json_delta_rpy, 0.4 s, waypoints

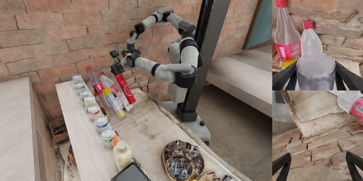R 323 -148 341, -4 8 -100, 98 17 -3, 87. L 443 11 347, 44 -71 -55, -80 -59 12, 53. Camera 393 884 770, -8 -82 -56, -99 10 0

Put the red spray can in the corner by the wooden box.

{"right": {"position": {"x": 0.0, "y": 0.0, "z": -0.2}, "grip": 0.99}, "left": {"position": {"x": 69.3, "y": 78.4, "z": -28.1}, "rotation": {"roll": 4.8, "pitch": -5.1, "yaw": 9.7}, "grip": 0.14}}
